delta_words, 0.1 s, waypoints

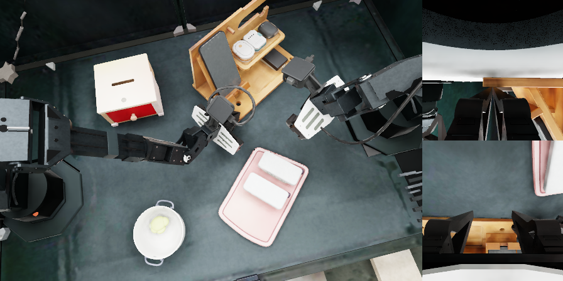R 178 573 249, -30 93 22, -67 -4 -74, 54. L 40 642 287, 65 42 64, -70 1 71, 0. Camera 665, -4 95 32, 100 5 0

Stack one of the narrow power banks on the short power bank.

R up 5 near 25 tipaway 1 tipright 1 open 1 L left 10 down 24 tipnear 2 tipleft 3
